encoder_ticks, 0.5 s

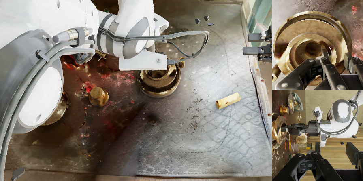R joints -50 24 30 -125 65 87 -56, 489 -213 255, 1 100 -1, 0 1 100, 52. L joints -20 22 -2 -122 0 144 -24, 532 74 71, 0 -1 -100, 0 100 -1, 32. Camera 2 -1 852, 50 11 -86, 6 -99 -10
1474,2319,2391,624,2788,3037,1413,52,1817,2295,2021,664,2051,3683,1775,32

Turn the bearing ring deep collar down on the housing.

1474,2319,2391,624,2788,3037,1413,52,1816,2290,2025,665,2061,3675,1766,0
